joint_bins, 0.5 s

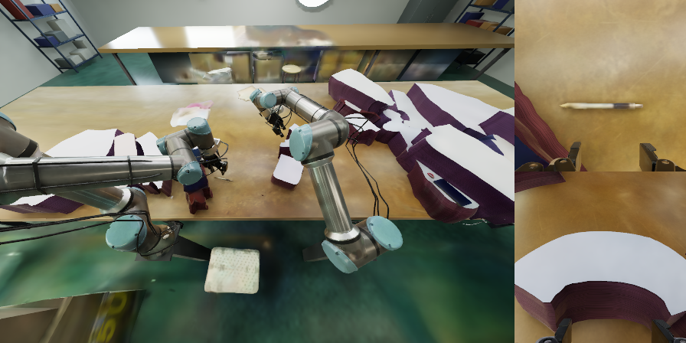R joints 113 -34 42 -70 -121 -44, 669 -193 112, -17 -62 -76, -97 26 0, 74. L joints 33 -95 126 -121 -90 -223, 329 204 131, 0 0 -100, -24 -97 0, 58. Camera -118 -18 777, 57 1 -82, 0 -100 -1

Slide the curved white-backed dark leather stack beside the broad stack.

127 129 140 113 128 126 216 128 139 137 108 128 128 167
